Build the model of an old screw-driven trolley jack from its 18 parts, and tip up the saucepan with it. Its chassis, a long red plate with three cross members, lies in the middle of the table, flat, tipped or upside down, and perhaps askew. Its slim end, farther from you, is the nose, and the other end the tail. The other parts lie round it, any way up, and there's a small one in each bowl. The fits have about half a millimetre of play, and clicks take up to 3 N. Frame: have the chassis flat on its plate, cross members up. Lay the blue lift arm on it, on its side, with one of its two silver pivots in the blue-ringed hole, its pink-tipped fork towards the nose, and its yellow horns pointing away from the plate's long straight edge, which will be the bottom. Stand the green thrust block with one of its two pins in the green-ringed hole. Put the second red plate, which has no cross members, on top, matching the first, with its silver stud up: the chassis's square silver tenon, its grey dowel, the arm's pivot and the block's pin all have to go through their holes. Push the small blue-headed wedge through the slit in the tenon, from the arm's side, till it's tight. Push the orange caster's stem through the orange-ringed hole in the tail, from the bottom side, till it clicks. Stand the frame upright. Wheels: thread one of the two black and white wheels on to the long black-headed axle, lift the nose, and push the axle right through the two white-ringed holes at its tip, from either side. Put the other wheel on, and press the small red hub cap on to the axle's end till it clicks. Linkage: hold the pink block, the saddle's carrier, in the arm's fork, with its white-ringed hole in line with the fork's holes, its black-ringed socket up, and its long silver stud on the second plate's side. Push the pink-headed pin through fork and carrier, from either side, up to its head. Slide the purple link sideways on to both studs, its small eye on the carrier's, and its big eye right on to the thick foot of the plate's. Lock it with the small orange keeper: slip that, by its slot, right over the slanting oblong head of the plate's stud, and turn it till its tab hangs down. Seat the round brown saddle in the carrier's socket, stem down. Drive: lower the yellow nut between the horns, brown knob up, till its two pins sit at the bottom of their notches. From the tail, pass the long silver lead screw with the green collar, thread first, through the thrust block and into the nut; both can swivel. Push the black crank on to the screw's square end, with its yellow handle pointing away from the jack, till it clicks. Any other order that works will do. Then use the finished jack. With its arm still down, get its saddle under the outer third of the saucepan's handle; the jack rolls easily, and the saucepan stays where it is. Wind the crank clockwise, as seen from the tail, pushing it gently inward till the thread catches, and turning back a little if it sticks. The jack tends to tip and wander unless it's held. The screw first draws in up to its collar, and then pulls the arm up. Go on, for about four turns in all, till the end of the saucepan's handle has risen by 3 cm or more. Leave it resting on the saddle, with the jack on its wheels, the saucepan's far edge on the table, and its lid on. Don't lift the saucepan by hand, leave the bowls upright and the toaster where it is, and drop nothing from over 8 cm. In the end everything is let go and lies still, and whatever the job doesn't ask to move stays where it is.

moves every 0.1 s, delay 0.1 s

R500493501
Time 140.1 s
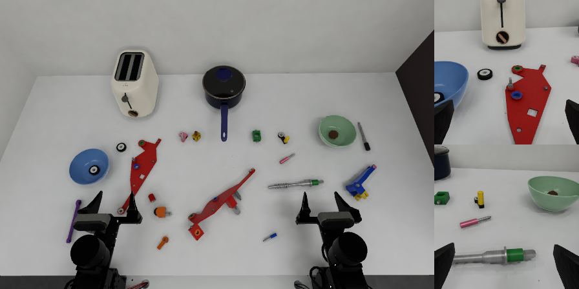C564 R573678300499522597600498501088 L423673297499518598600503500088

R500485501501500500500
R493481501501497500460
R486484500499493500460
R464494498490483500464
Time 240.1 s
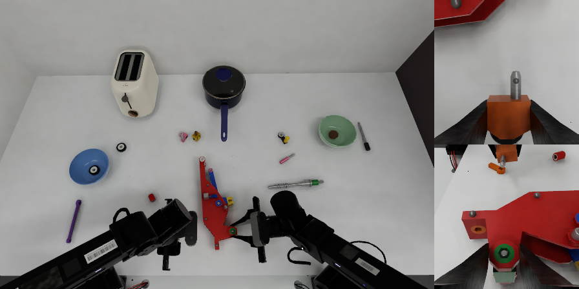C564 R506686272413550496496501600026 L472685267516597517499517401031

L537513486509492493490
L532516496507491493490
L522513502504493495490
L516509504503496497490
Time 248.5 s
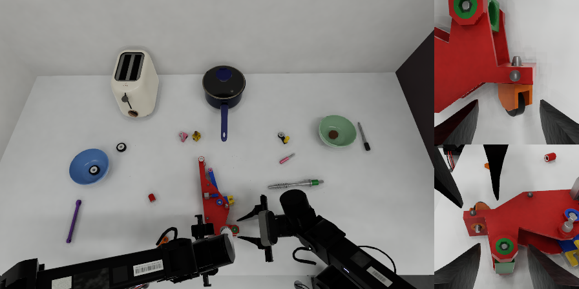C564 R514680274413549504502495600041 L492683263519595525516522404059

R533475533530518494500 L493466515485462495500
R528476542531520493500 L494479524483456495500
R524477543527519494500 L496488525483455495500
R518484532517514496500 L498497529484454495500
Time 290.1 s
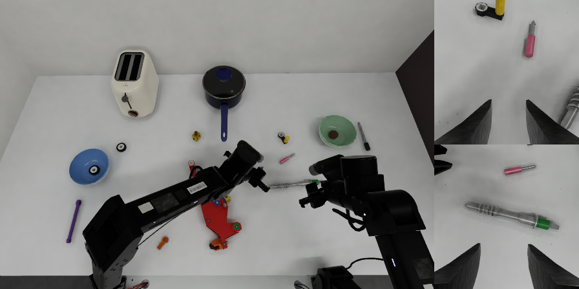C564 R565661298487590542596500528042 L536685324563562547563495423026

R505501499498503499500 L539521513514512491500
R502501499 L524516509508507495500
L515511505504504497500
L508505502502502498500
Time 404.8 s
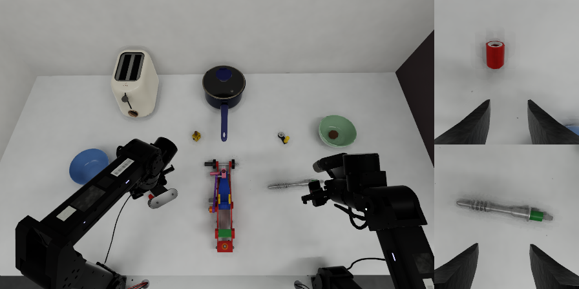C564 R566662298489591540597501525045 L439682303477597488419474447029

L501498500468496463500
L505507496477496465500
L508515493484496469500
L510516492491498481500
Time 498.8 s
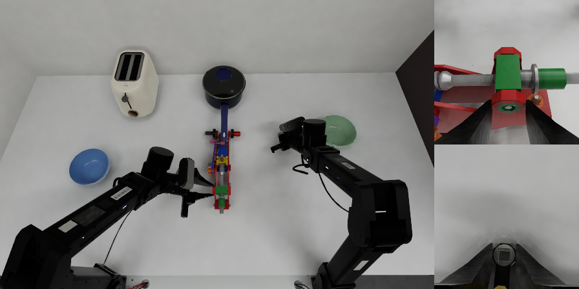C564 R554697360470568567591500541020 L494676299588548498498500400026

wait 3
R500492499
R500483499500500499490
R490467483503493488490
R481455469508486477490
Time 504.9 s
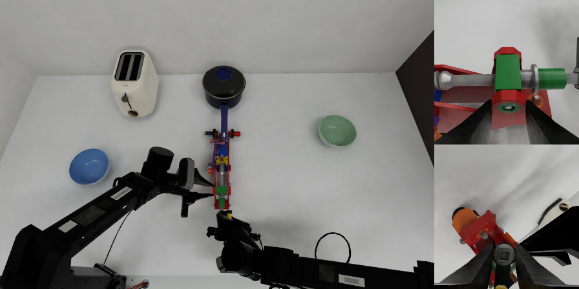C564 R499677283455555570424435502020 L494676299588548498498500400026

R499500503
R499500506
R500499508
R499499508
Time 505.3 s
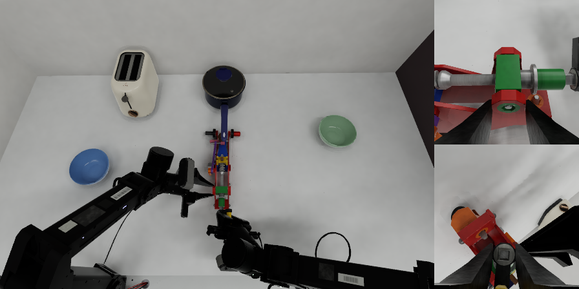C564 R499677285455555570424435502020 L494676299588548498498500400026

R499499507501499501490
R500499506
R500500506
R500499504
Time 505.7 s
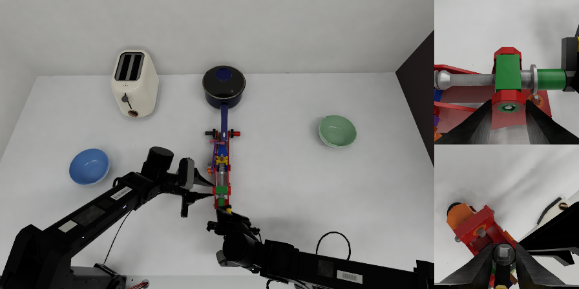C564 R498677287454555570424435501020 L494676299588548498498500400026

R500499503
R501499503
R501499503
R501499503
R501499503
R501499502
R500499502
R501499502
R500499502
R500499502
R500499502
R500499502
R499500500
R498500499500499500490
R498500499
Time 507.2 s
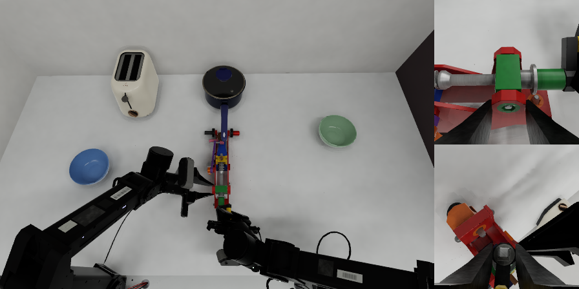C564 R498677287454555570424435500020 L494676299588548499499500400026

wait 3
R499500500500500500514
R499500500500500500513
R499500499500500500510
L498499503
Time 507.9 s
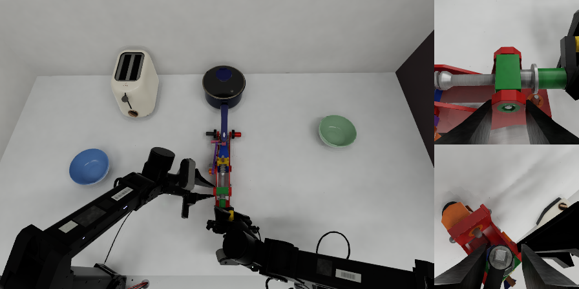C564 R498677288454554570424435500031 L495676298588548497497500400026

L498499504
L498499504
L499499503
L499499503
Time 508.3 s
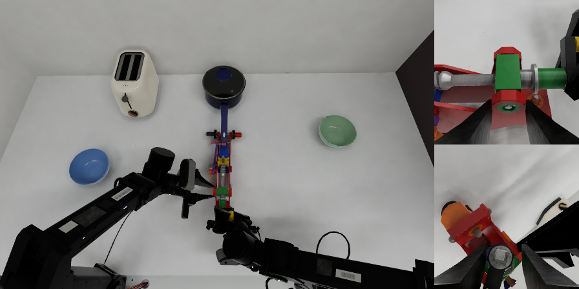C564 R498677288454555570424436500031 L495676298588548497496500400026

L499500503
L499500502
L499500502
L499500502
L499500502
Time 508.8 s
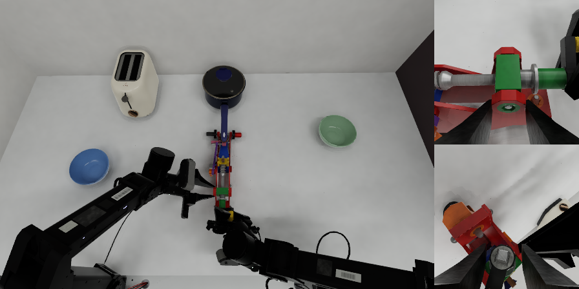C564 R498677288454555570423436500031 L495676298588548497496500400026

hold
hold
R503496496
R506493492
R511488485495502505500
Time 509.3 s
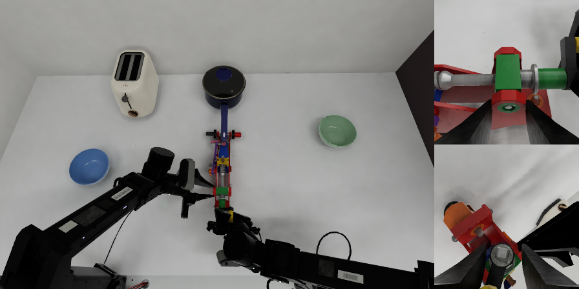C564 R499675286453555569424435500031 L494676298588548497497500400026

R516485480490505510500
R514487482481512520500
R511493486473517526500
R507497490469521530500
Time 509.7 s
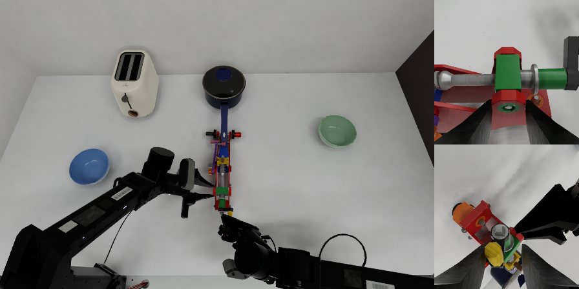C564 R503670280449557565437424517031 L494676298588548497497500400026

R505497492468523530500
R504498494467524529500
R504498496467525529500
R503498496467526528500
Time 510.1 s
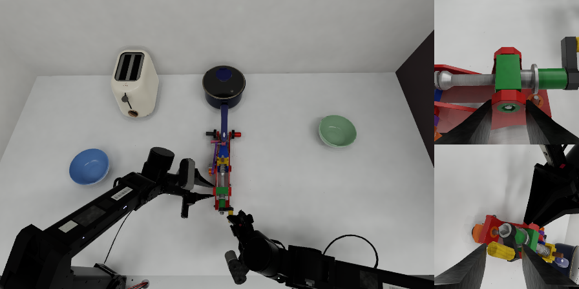C564 R506669277445562556484426566031 L494676298588548497497500400026

R502498496467526527500
R501498497467527526500
R501499498466527525500
R502499499466528524500
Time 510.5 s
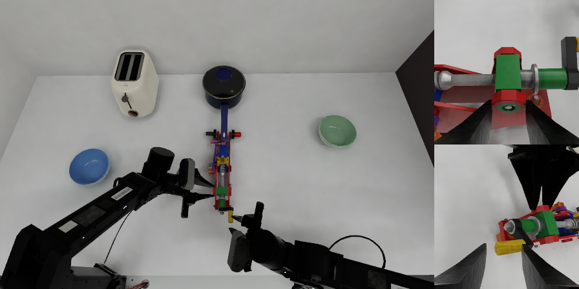C564 R507669276443566549530462587031 L494676298588548497497500400026

R502498499466528524500
R501498498467529523500
R501498498466529522500
R502499499466529522500
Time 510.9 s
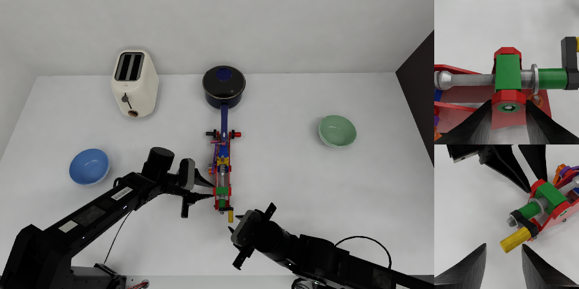C564 R507668275440568542565511575031 L494676298588548497497500400026

R502499499466529521500
R502498499467529520500
R502498499467529519500
R503497499471525516500
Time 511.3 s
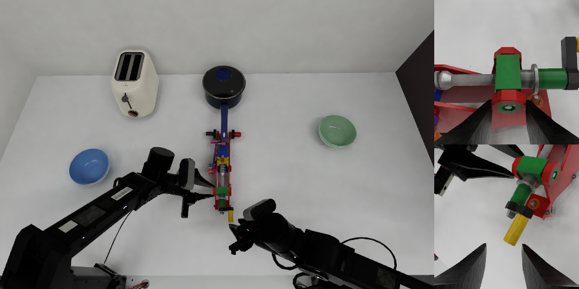C564 R507668274437569535577550539031 L494676298588548497497500400026

R503497499475521513500
R503497499483515509500
R502498499489510506500
R501499500495505502500
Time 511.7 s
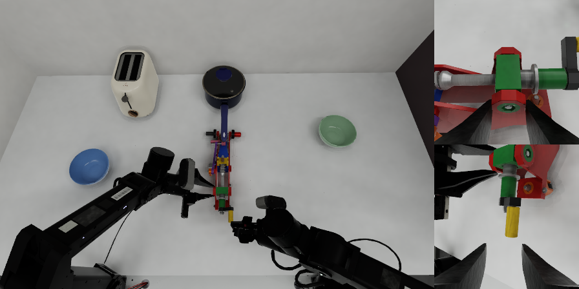C564 R508666273435569531573569501031 L494676298588548497497500400026

hold
hold
R501501501
R501501502
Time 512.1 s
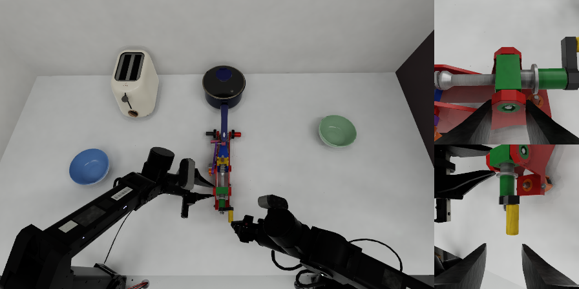C564 R508666273435569530572569498031 L494676298588548497497500400026

R501501502
hold
hold
hold
hold
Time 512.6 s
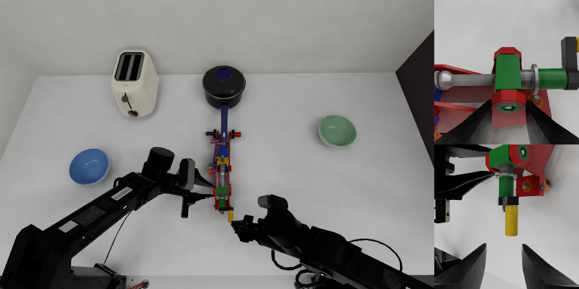C564 R508666273435569531573569498031 L494676298588548497497500400026

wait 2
R499503502
R498507504
R496510505500500501500
R494510505
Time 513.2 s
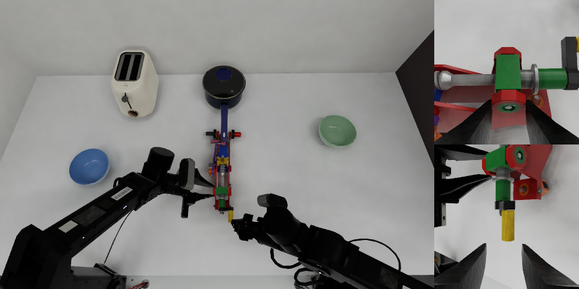C564 R508669275436570532573568498031 L494676298588548497497500400026

R494507504
R493505503
R493504503
R494504503
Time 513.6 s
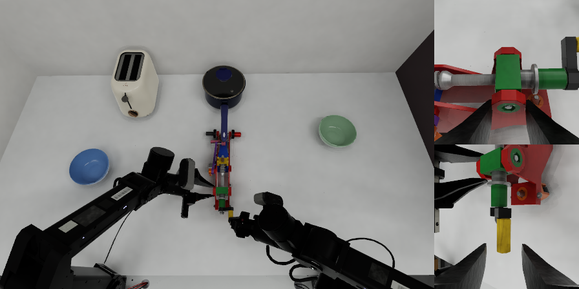C564 R507671276436570532573568498031 L494676298588548497497500400026

R494504502
R494504502
R495504502
R496503501499500501469
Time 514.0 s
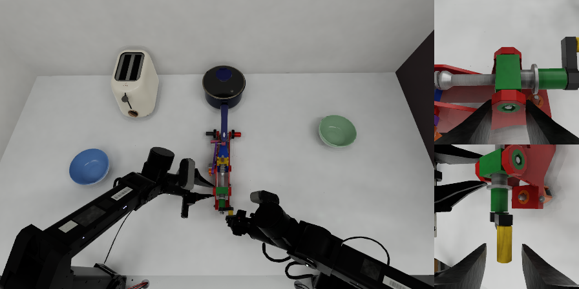C564 R505673278435569532573569498031 L494676298588548497497500400026

R498501499499500501469
R499500499499500501482
R499500499499500501488
R499500499499500501488
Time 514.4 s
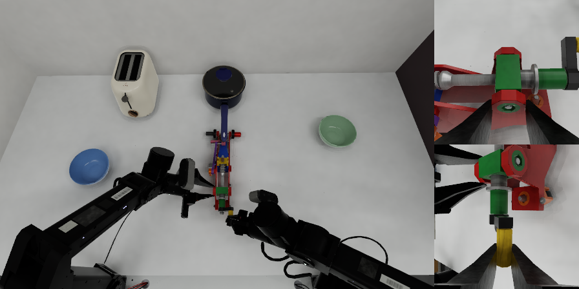C564 R504673278435569532573569497012 L494676298588548497497500400026

R499500499499500501488
hold
hold
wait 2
R503504500500500499490
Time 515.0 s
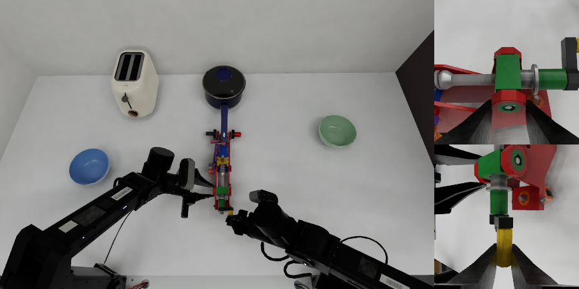C564 R504673278435569532572569497012 L494676298588548497497500400026

R506508501 L500501500
R506514501499500498490
R505516501 L500501499
R501516502
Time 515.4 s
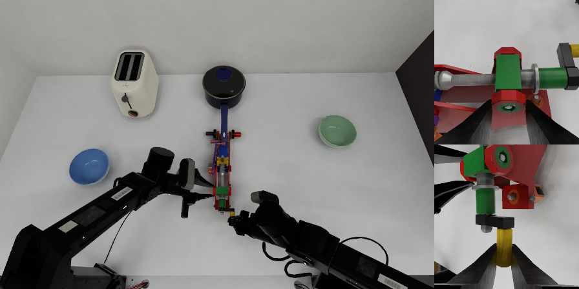C564 R506677278436570530573568496012 L494676298588548497497500400026

R498516502
R493515503501500500490
R490513503
R486509503502501501490 L501500499
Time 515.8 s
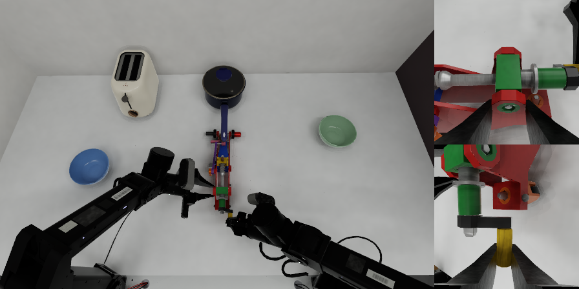C564 R504682278435570529572569497012 L494676298588548497497500400026

R483506503
R481501504502501501490
R481496504
R482492504502501502490
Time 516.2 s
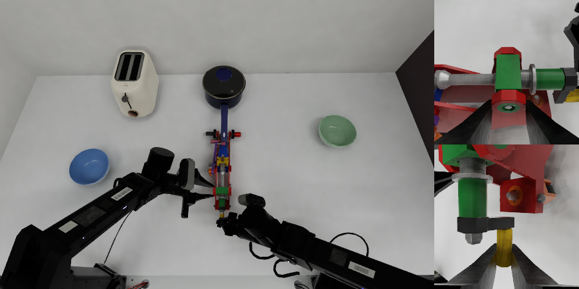C564 R497684279434569530572570498012 L494676298588548498497500400026

R482489504
R485486504 L500501500
R488484504
R494485503
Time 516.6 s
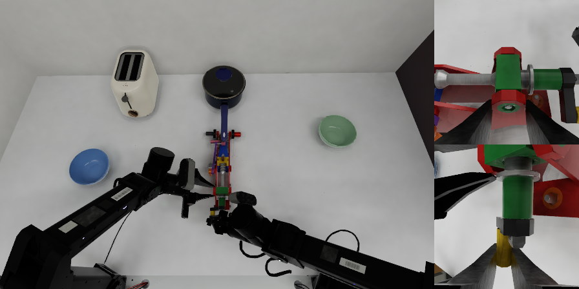C564 R491680280433568531571571498012 L494676298588548498498500400026

R495483503500501499490
R499482503 L499501500
R503482503501501500490 L499501500500500501490
R508483502501501500490
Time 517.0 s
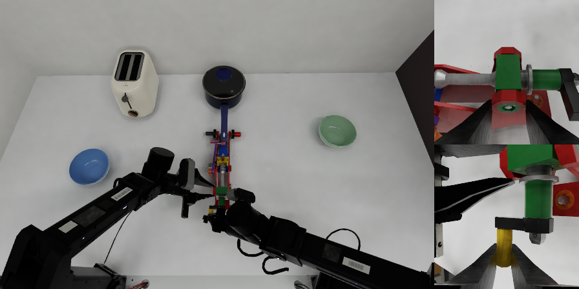C564 R491675280435569531572569497012 L494676298588548498498500400026

R512485501501501499490
R515490501501500498490
R518494500500500497490
R520499500
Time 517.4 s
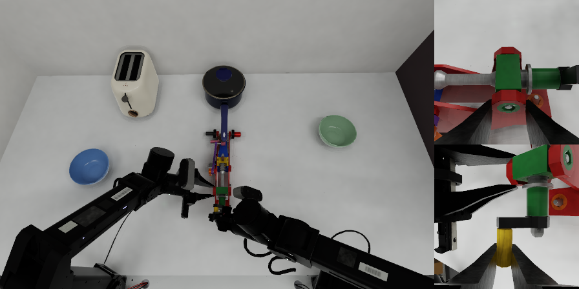C564 R495671280435569532572569496012 L494676298588548498497500400026

R521503499500500497490
R520509499500499497490
R520512499499499497490
R517515499
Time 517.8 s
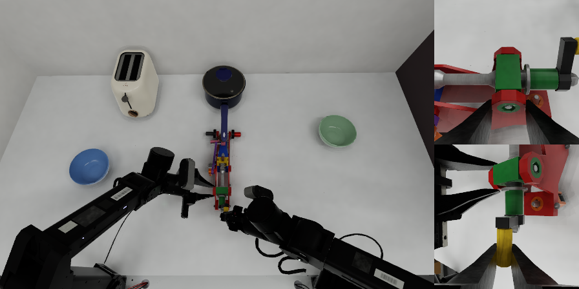C564 R502671280436570532573569496012 L494676298588548497497500400026

R513517498
R507516499
R504515501 L500500500
R500515502501500500490
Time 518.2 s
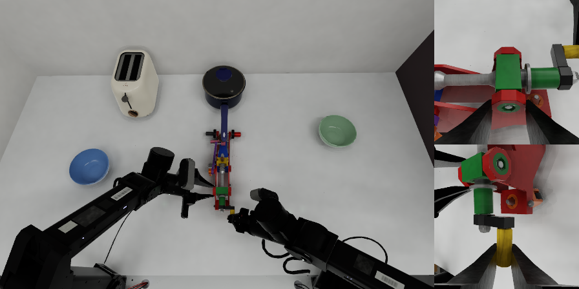C564 R506677279436571530573568496012 L494676298588548497497500400026

R497514503501500500490 L501499500
R496510503502500500490
R495506503
R497503503
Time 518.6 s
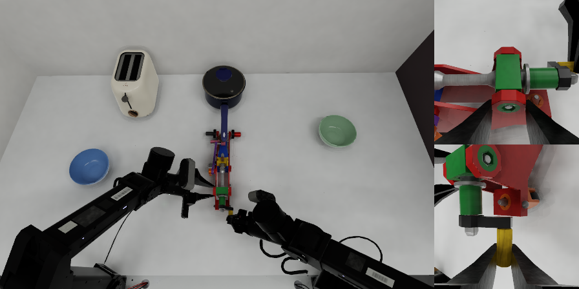C564 R504682280435570530572569497012 L494676298588548498497500400026

R500501503
R501500502
hold
hold
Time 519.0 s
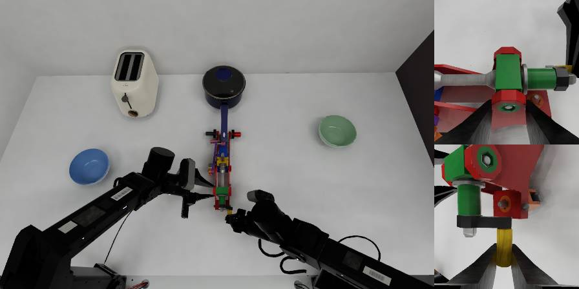C564 R504682280435570531572569497012 L494676298587548498497500400026

R501500502
hold
hold
R498503501
R495506501
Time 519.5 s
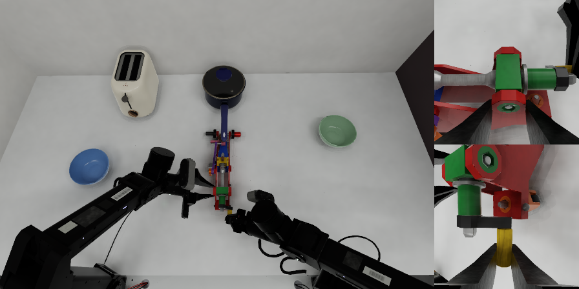C564 R504682280435570531573569497012 L494676298587548498497500400026

R489506501500500501490
R485506502
R482501503500501502490
R480497504501501503490
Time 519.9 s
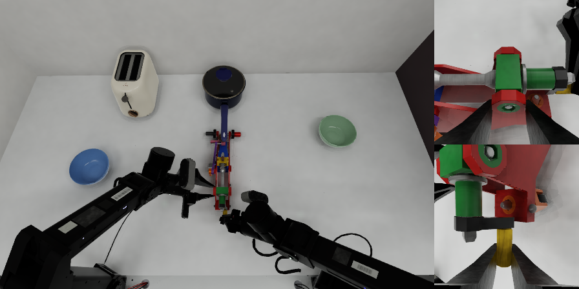C564 R500685281435570531573569498012 L494676298587549498497500400026

R480492504501501503490 L500500500
R480488504
R483484503 L500501500
R487482503500502501490 L499501500
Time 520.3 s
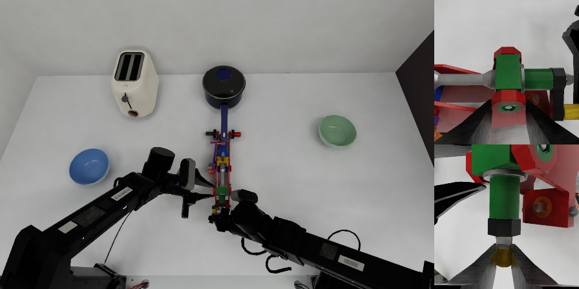C564 R492681281434568532571570499012 L494676298587549498498500400026

R492481502 L499502499
R494479503 L499502499
R500480502501501501490 L499502499
R504479502501501501490 L499503499499500501490
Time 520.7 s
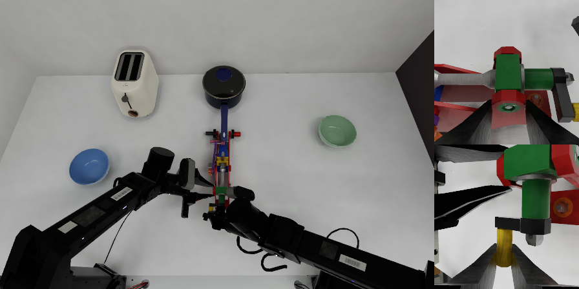C564 R491676282435569532572569497012 L494676298587549498498500400026

R511482502500501500490 L499503499
R515487500500501499490 L499503499
R518493499499500498490 L499503499
R521498498499500497490 L499503500
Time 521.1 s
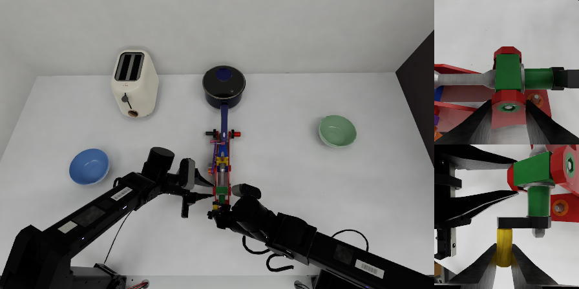C564 R495671282435569532572569497012 L494676298587549498498500400026

R523504498498500497490 L499503500
R523509497498500497490 L499502499
R521514497498500497490 L500502499
R520518496498500496490 L500502499
